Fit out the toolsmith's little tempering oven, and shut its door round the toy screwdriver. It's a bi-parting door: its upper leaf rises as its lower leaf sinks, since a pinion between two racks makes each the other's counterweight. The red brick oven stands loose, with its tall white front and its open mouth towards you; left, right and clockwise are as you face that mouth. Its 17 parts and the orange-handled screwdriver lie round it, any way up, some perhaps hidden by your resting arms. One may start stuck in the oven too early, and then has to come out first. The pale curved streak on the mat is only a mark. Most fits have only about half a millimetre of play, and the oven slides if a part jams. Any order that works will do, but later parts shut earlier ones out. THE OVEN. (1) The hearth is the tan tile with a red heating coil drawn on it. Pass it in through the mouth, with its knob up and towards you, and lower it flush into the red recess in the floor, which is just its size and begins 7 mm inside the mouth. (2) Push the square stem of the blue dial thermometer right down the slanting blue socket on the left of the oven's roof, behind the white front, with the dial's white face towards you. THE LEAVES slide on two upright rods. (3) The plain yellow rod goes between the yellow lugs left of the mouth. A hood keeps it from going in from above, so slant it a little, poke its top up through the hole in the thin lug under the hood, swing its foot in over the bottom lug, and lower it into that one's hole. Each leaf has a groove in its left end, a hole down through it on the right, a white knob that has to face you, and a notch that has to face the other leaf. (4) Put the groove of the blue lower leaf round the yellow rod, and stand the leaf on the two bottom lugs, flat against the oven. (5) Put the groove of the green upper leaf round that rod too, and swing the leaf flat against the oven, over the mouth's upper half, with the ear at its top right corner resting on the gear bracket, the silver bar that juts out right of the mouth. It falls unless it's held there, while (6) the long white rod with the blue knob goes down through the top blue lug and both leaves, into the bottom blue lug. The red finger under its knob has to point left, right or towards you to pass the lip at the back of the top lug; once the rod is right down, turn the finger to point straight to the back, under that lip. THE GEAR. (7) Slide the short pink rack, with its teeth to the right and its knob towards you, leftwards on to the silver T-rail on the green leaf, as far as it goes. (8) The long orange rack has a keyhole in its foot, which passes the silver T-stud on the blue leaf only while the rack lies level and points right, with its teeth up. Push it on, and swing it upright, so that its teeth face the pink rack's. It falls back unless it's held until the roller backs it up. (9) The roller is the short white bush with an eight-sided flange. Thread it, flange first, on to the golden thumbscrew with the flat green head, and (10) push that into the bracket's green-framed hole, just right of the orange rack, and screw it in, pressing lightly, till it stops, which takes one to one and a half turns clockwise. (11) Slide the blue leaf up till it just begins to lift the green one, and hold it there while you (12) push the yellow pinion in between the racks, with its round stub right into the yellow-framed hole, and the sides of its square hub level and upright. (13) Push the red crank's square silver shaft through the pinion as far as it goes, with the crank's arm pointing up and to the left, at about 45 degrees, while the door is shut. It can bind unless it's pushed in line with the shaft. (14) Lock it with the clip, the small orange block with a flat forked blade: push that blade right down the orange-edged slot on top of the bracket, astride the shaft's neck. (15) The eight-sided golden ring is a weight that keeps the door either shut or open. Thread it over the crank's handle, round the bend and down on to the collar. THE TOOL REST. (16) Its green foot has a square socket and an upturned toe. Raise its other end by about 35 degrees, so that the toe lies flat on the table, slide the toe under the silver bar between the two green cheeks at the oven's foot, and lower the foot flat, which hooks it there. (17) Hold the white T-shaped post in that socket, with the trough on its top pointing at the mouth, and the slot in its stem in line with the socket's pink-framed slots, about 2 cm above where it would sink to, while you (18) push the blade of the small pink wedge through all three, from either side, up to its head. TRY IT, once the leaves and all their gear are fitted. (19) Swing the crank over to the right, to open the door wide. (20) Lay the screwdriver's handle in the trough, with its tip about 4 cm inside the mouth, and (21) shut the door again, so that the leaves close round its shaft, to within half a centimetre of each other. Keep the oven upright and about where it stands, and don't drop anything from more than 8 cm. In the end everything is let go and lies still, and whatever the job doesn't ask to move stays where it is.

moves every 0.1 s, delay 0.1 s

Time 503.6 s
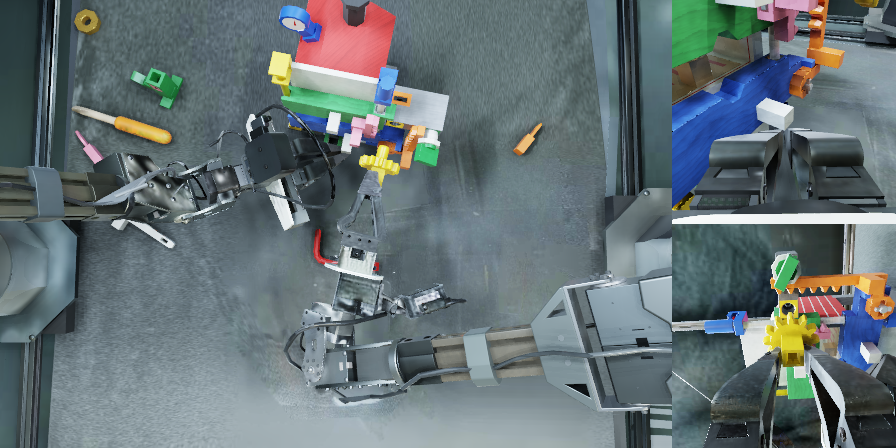C586 R508641274522499597499600502015 L500667287588532535464499593000

L504496505501499497500
L503499505
L503499505
L503500505
L503500504
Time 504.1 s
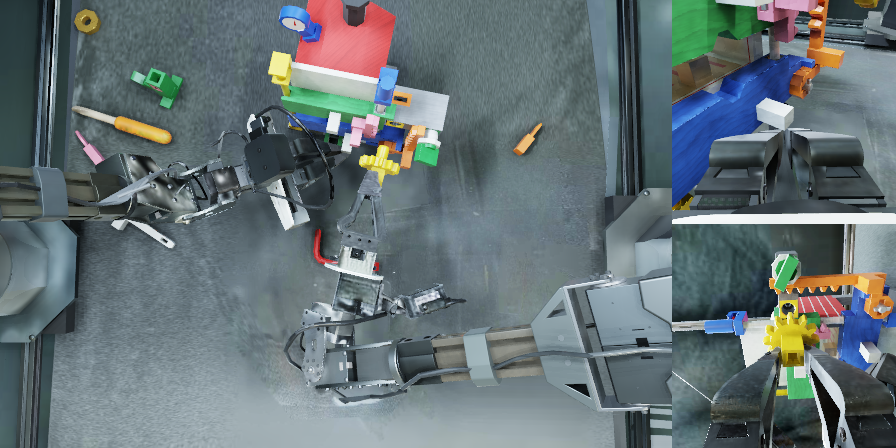C586 R508641274522499597499600502015 L500667287589530535464499593000

L502501504
L502502504
L501503504
L502502503
L502502504
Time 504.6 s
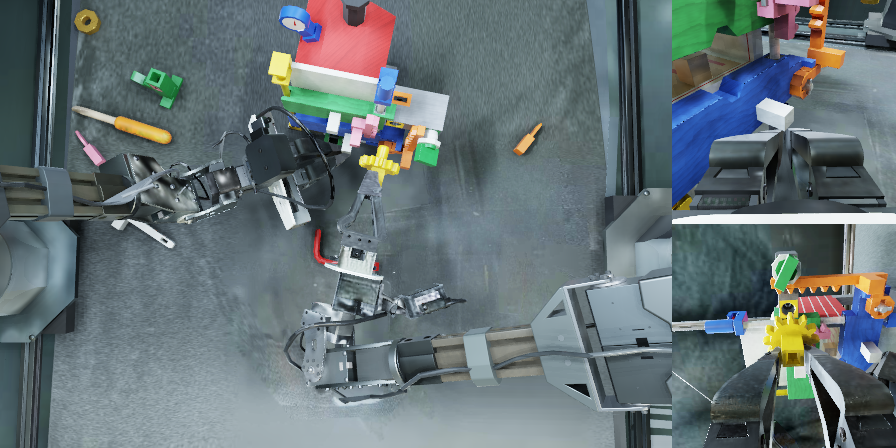C586 R508641274522499597499600502015 L501667287589529535464499593000

L501503504
L501503504
L500504504
L501503503
L500504503
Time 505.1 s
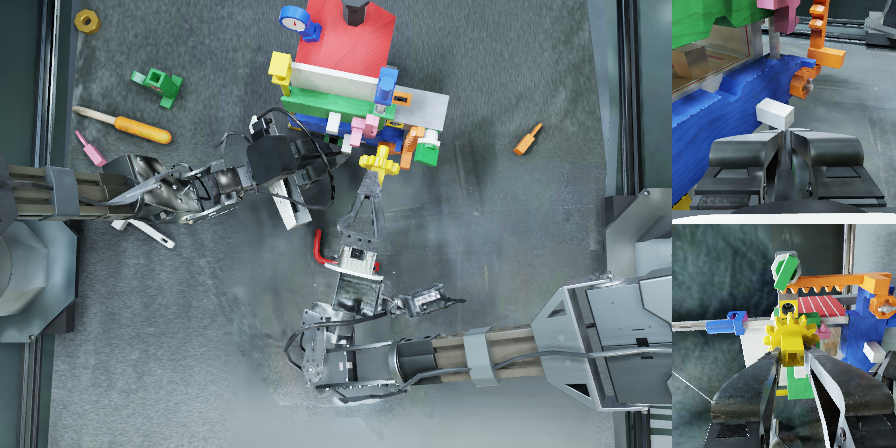C586 R508641274522499597499600502015 L501668287589529535464499593000

L500503504
L501504503
L501504503
L500506503
L500505503
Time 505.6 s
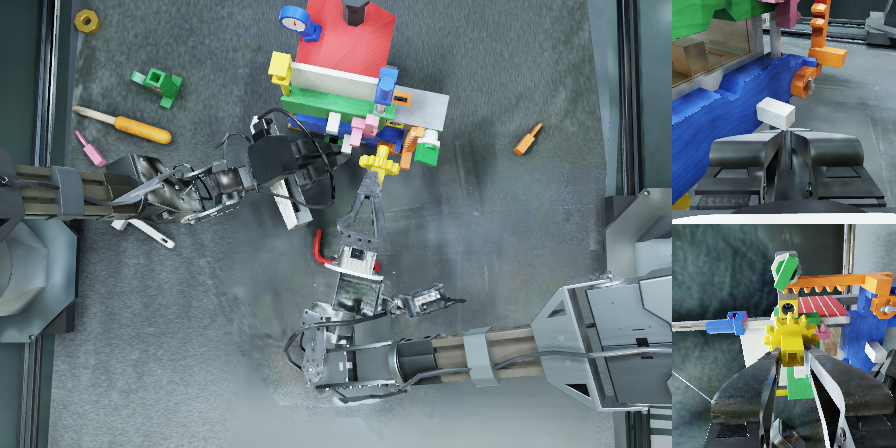C586 R508641274522499597499600502015 L501669287589528535463499593000

L500505502
L500505501
L500505500
L500505500
L499506501
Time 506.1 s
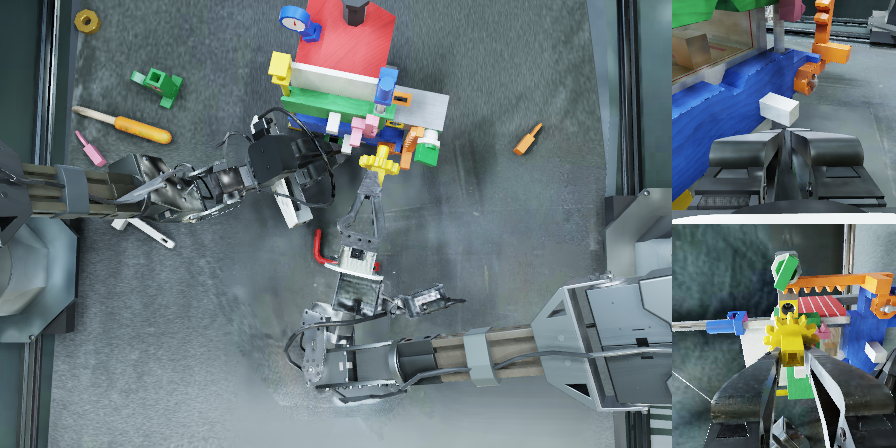C586 R508641274522499597499600502015 L501670288589528536463499593000

L500505500
L500504500
L500504500
L501502500
L500502500
L499504500
L499504500
L500503500
L500503500
L500503500
L500504500
L500504500
L500503500
L499503500
L500502500
hold
L500502500
hold
L500502500
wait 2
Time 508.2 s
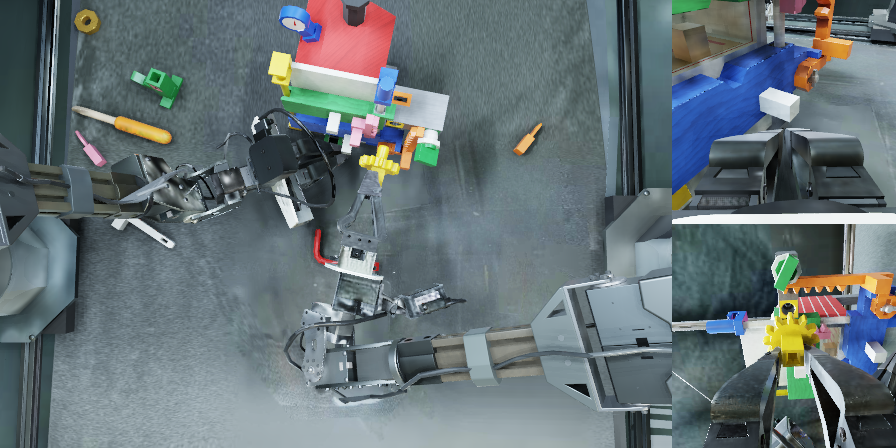C586 R508641274522499597499600502015 L501671288589529536463499593000

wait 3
L501500500501500499500
L502499501501500497500
L503499501501499496500
L504497501502499496500
L505497500502499496500
L505497500502499495500
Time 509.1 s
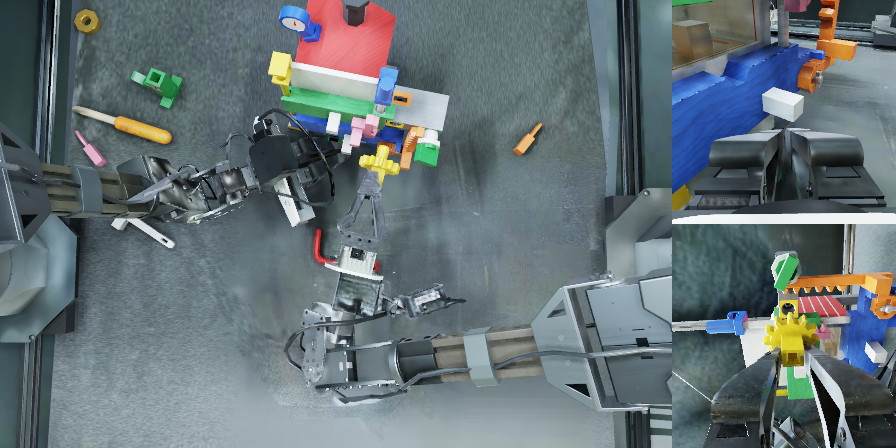C586 R508641274522499597499600502015 L502671289589525538461499592000

L505497498502499496500
L505497496502500496500
L503498496501501497500
L502496496
L502496497
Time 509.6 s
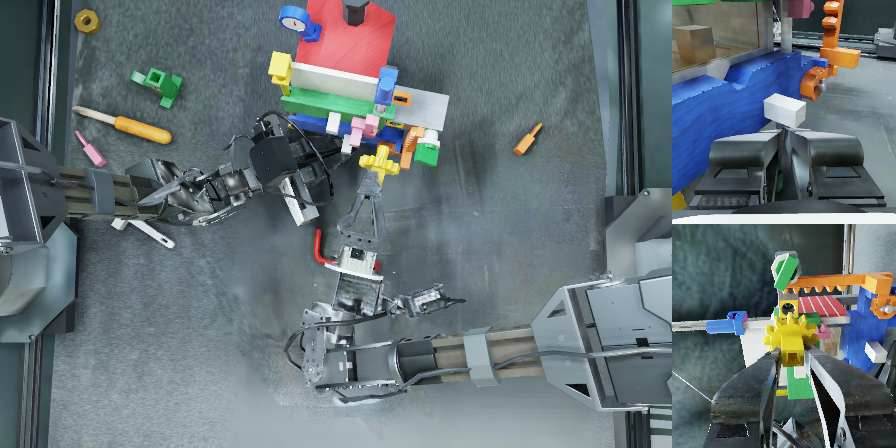C586 R508641274522499597499600502015 L503671290590520540460500592000

L501496497
L501496497
L501495497
L502494497
L501493497
L501492498
L501491497
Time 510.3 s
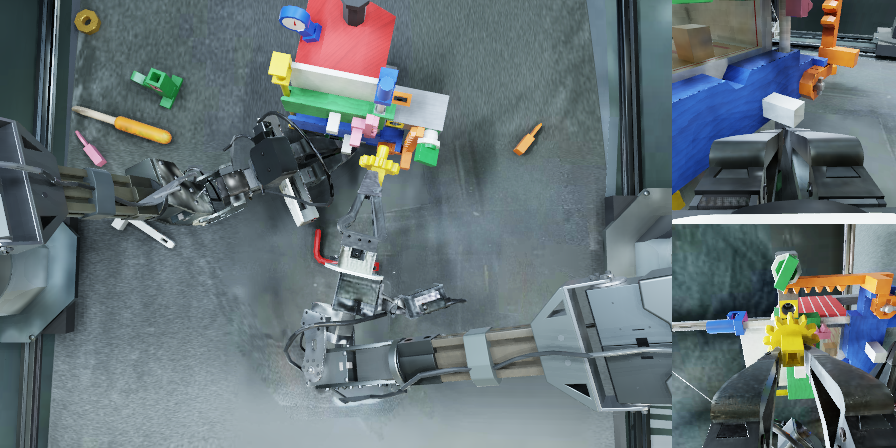C586 R508641274522499597499600502015 L503671289590520539460500592000

L501491497
L501491497
L501490497
L501490497
L500489497
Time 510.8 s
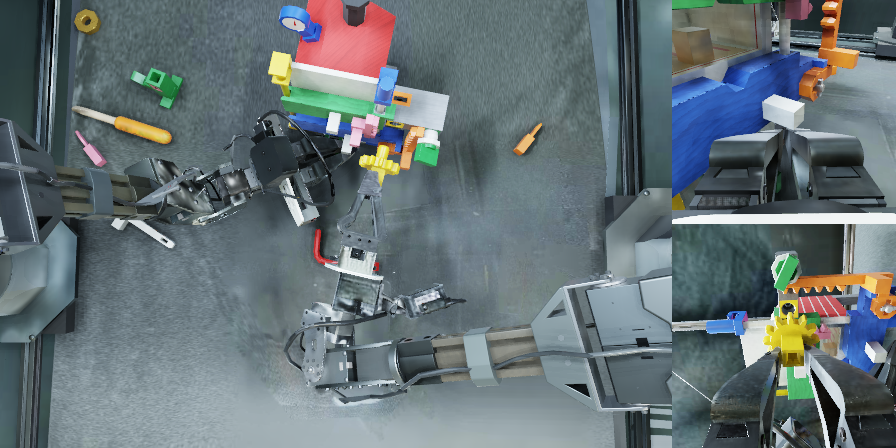C586 R508641274522499597499600502015 L503671289590521539460500592000

L500488497
L500500500500500500500
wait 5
L500497500
L500497500
L500498500
L500498500
L500497500
L500497500
L501497499
L500495500
L500494500
L500492500
L500491500
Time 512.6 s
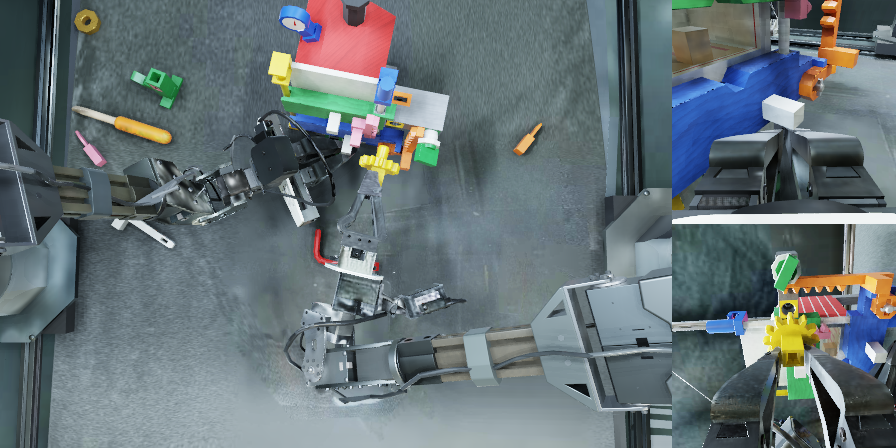C586 R508641274522499597499600502015 L503671289590521539460500592000

L500492500
L500491500
L500492500
L500492501
L500491501
L500492500
L500492500
L500492500
L500492501
L500493500
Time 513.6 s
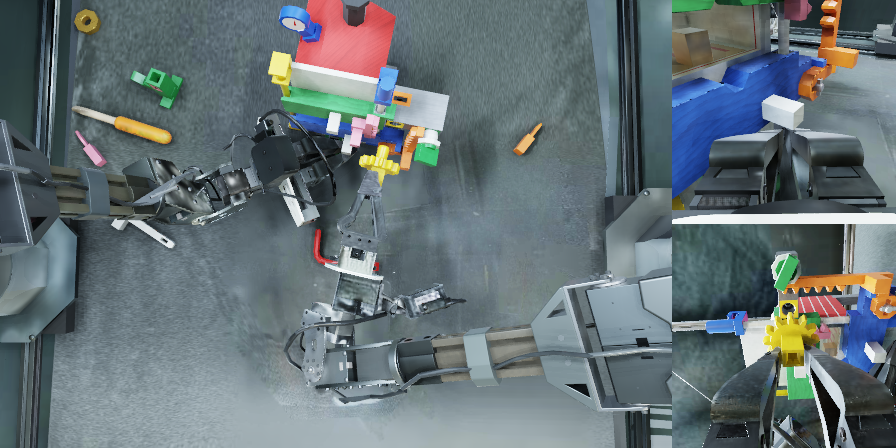C586 R508641274522499597499600502015 L503670289590522539460500592000

L500494500
L500495500
L500494500
L500495500
L500495501
L500496500
L500496501
L501495500
L500496501
L500496500
L500496501
L500496500
L500496501
L500496500
L500496501
L500497500
L500497500
L501496500
L501496500
L500497501
L500497501
L501496500
L501497500
L501497500
L501496501
L502496500
L502496500
L501497501
L502496501
L502496500
L502497501
L502497501
L502496501
L502496501
L502496501
L502497501
L503497501
L503497501
L502497501
L503497501
L503496502
L503496502
L503497502
L500500500500500500500
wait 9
L500500501
L500501501
hold
L501502499
L500503500
L500504500
L500505500
L500506500
L502505501
L502506501
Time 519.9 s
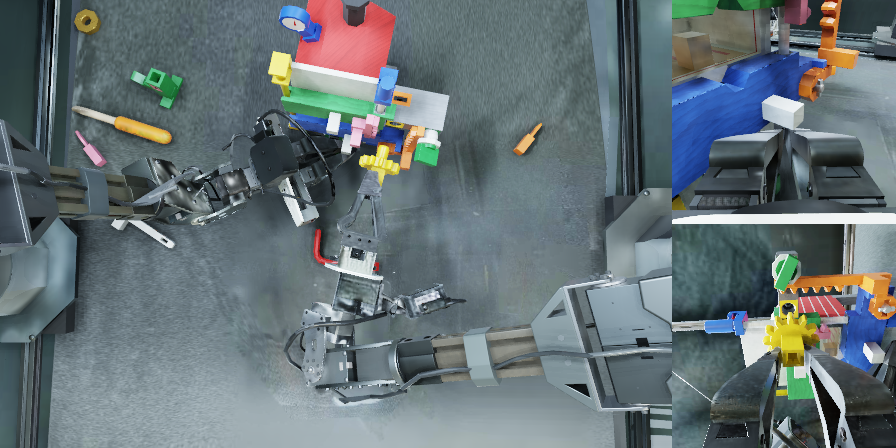C586 R508641274522499597499600502015 L503670289590521539460500592000

L502505501
L502505501
L503505501
L503505501
L503505501
L503505501
L503506501
L504505502
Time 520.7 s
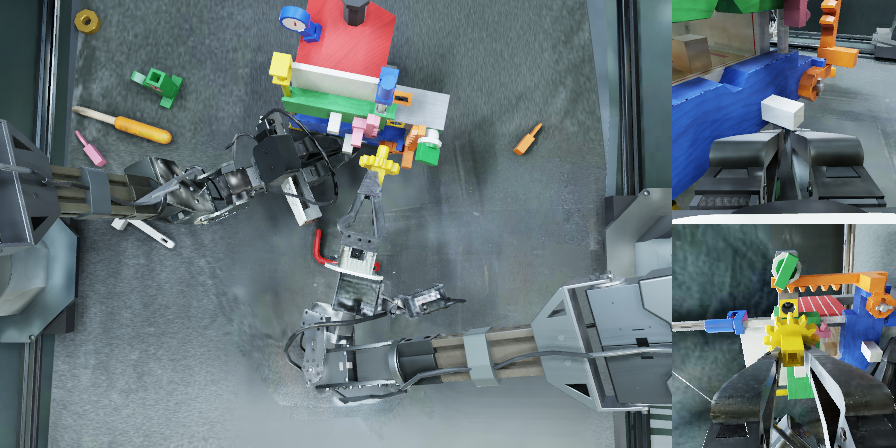C586 R508641274522499597499600502015 L504670289590521539460500592000

L502506501
L502506501
L501506501
L501506501
L500506501
L500507501
L500506501
L501506501
L500507501
L500507501
L500506501
L500506501
L500507501
L500507501
L500506501
L500507501
L500507501
L500506501
L500505501
L500505501
L501503501
L500503501
L500503501
L500501501
L500501501
L500500501
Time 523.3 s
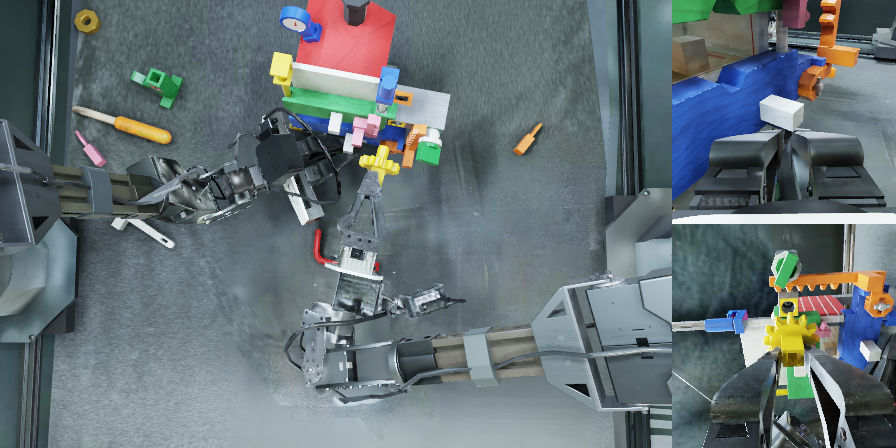C586 R508641274522499597499600502015 L505670290590521539460500592000

L500499501
L500498501
L500498501
L500498501
L500497501
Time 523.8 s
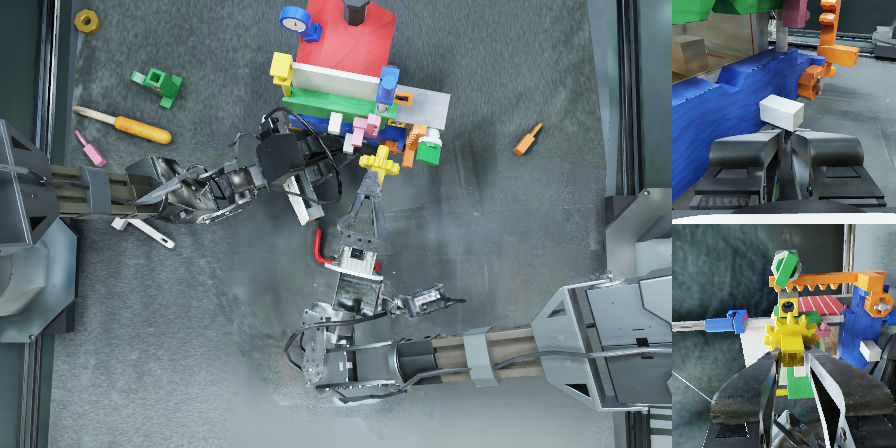C586 R508641274522499597499600502015 L505670290590522539460500592000

L500496501
L500496501
L500496501
L500496501
L500497501
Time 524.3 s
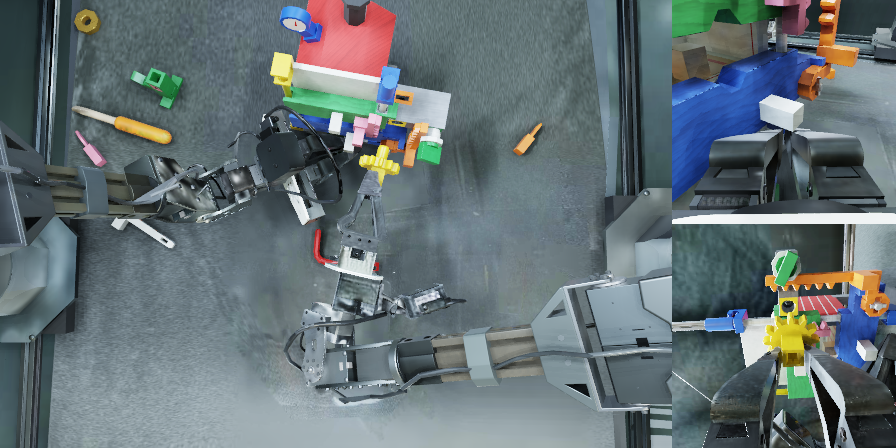C586 R508641274522499597499600502015 L505669290590522539461500592000

L499496501
L499498501
L499496501
L499498501
L499498501
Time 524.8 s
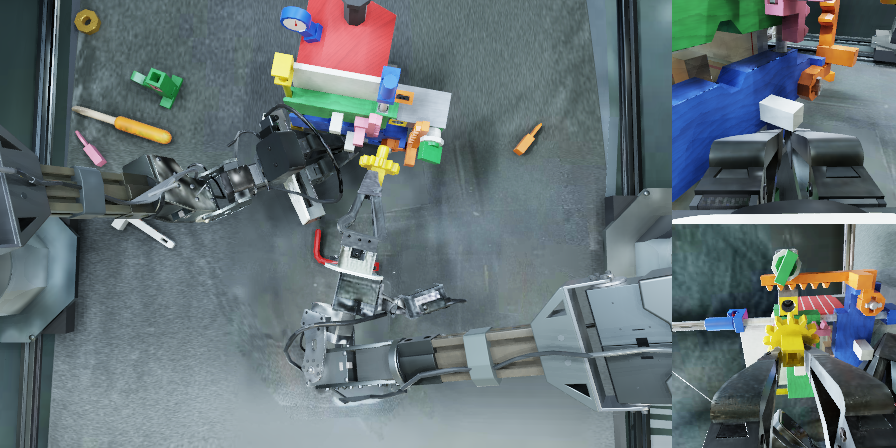C586 R508641274522499597499600502015 L505668290590521538461500592000

L499498501
L498498501
L498497501
L498498501
L498498501
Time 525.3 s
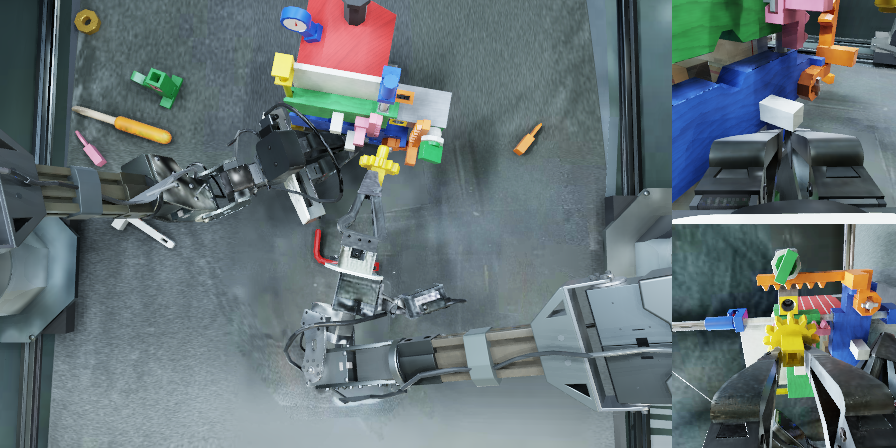C586 R508641274522499597499600502015 L505667290590521538461500592000

L498499501
L497500500
L498500500
L498500500
L498501500
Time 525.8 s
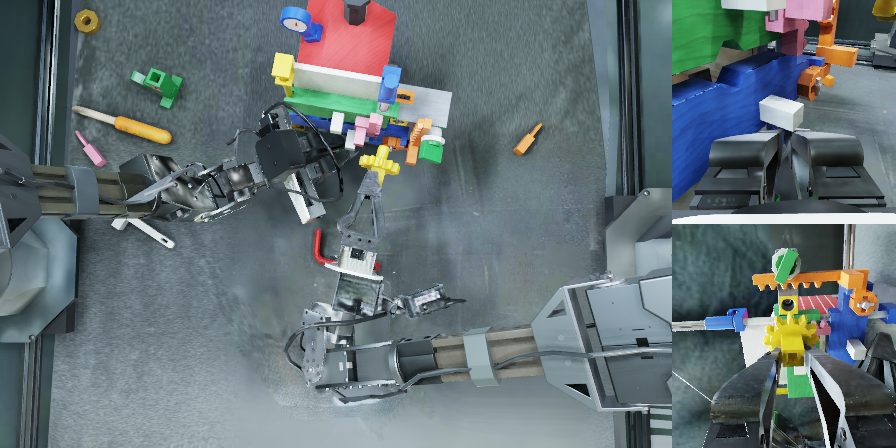C586 R508641274522499597499600502015 L505666290590521539461500592000

L498501500
L498502500
L498502500
L498502500
L498501500
L498502500
L498502500
L498502500
L498503500
L498503500
L498503500
L498503500
L500500500
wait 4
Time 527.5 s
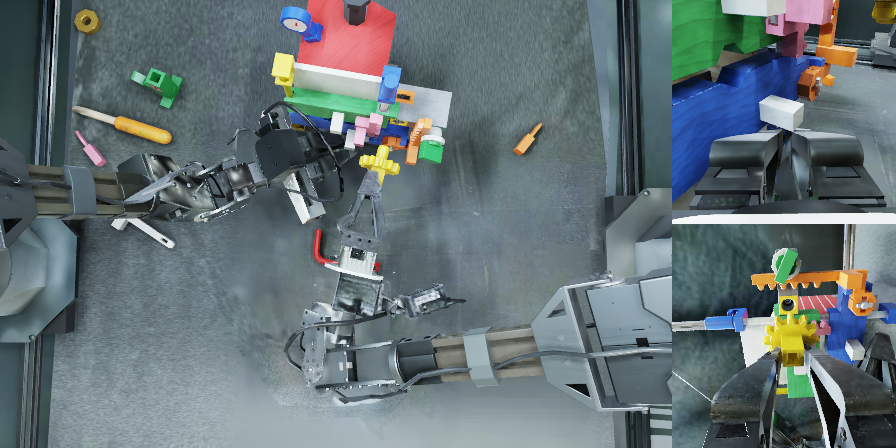C586 R508641274522499597499600502015 L505665290590522539461500592000

hold
L500500500
L501500500
L502499501
hold
L502499501
L502499501
L502498501
L502498501
L502498501
L503497501
L503497501
